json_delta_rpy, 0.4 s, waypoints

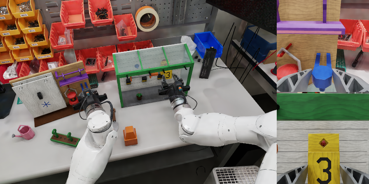R 673 -170 143, 99 11 10, 11 -99 0, 41. L 618 223 136, 91 33 -24, 34 -94 1, 26. Camera -8 10 774, 69 -3 -73, -8 -100 -3

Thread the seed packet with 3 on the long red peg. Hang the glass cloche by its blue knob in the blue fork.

{"right": {"position": {"x": 1.7, "y": 0.5, "z": 0.9}, "rotation": {"roll": 0.3, "pitch": 0.5, "yaw": 0.0}, "grip": 0.00}, "left": {"position": {"x": 6.3, "y": 2.2, "z": -1.2}, "rotation": {"roll": 0.0, "pitch": 0.0, "yaw": 0.1}, "grip": 0.00}}
